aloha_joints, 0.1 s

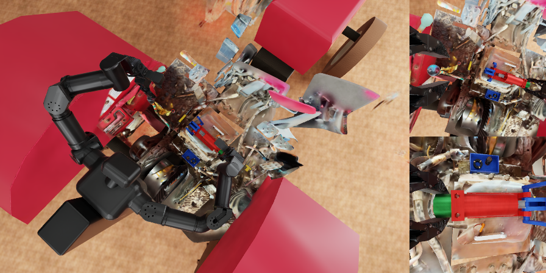R joints -78 -64 78 -96 -13 32 76, 488 -305 173, 1 25 -97, 100 -6 0, 48. L joints 23 149 47 -89 72 53 -73, 467 173 488, 4 -25 -97, -96 -28 3, 52. Camera 324 -289 1586, 12 10 -99, 66 -76 0
[0.406, 2.594, 0.821, -1.558, 1.265, 0.918, -1.266, 0.51, -1.356, -1.108, 1.369, -1.670, -0.227, 0.557, 1.320, 0.47]

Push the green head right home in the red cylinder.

[0.406, 2.594, 0.821, -1.558, 1.265, 0.918, -1.266, 0.51, -1.356, -1.108, 1.369, -1.670, -0.227, 0.557, 1.320, 0.38]
